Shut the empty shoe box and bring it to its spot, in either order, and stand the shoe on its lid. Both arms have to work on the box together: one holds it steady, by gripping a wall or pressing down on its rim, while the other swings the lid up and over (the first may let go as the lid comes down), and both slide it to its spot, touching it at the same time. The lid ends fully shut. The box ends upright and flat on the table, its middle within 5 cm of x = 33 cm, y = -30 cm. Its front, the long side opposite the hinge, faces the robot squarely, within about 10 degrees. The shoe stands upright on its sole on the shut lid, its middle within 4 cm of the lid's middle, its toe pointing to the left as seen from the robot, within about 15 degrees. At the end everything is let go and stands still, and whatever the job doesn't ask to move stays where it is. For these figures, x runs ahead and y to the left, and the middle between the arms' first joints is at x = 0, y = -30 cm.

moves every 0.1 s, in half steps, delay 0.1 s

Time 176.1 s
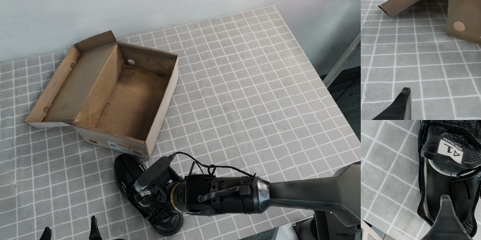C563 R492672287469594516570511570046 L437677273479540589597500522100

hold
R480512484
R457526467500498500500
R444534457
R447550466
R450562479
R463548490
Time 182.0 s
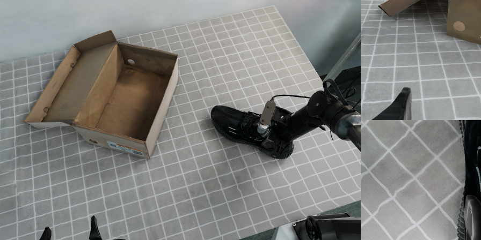C563 R563687330468595503543512589006 L437677273479540589597500522100

R528494525505496505495
R523492523505498505495
R519492520503498505495
R514490516503498505495
R512490516503500505495
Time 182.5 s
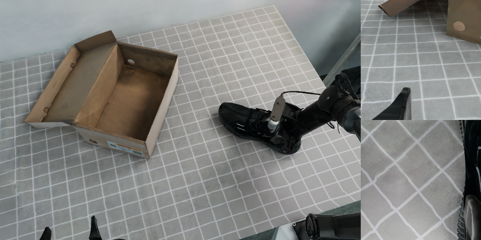C563 R570688334468595503541512590006 L437677273479540589597500522100

R511492513503500505495
R511492513503498505495
R510492515505498505495
R505490512505498505495
R499490510503500505495
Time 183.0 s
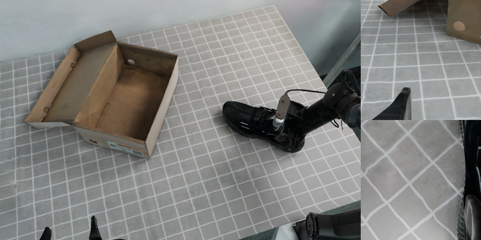C563 R573689335467594503540512591006 L437677273479540589597500522100

R495488509
R494488507
R494488507503502505495
R494488507
R495490505
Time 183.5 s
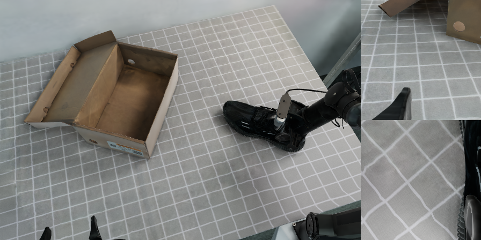C563 R573688336466594502541512591006 L437677273479540589597500522100

R497492503
R498494501
R499496502
hold
hold
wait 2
